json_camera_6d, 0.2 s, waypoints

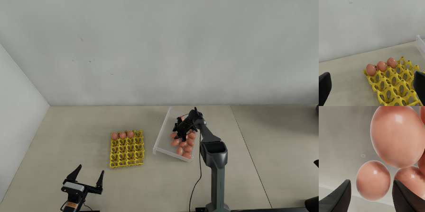R 106 183 1036, -43 58 69, 13 80 -59, 48. L -309 294 720, 17 -68 71, 97 25 0, 99. Camera 968, 3 -63 -78
{"right": {"position": [0.106, 0.183, 1.036], "rotation": [0.893, 0.170, 0.417, 0.125, 0.795, -0.593], "gripper": 0.048}, "left": {"position": [-0.309, 0.294, 0.720], "rotation": [0.181, -0.688, -0.703, 0.968, 0.251, 0.003], "gripper": 0.099}}

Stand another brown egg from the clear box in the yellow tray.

{"right": {"position": [0.107, 0.189, 1.044], "rotation": [0.898, 0.158, 0.410, 0.127, 0.800, -0.586], "gripper": 0.047}, "left": {"position": [-0.309, 0.293, 0.719], "rotation": [0.179, -0.688, -0.704, 0.968, 0.250, 0.002], "gripper": 0.099}}
